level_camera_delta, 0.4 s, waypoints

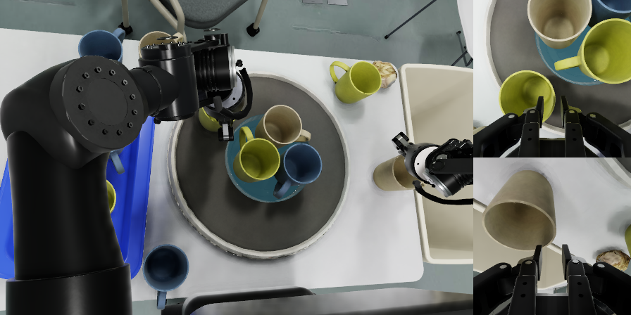R 593 741 197, 38 87 32, -69 3 73, 25. L 157 715 246, 26 96 6, 7 4 -100, 25. Camera 874, 24 95 22, 97 -24 0

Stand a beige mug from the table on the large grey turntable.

R500506501500500500501 L500500501500500500501
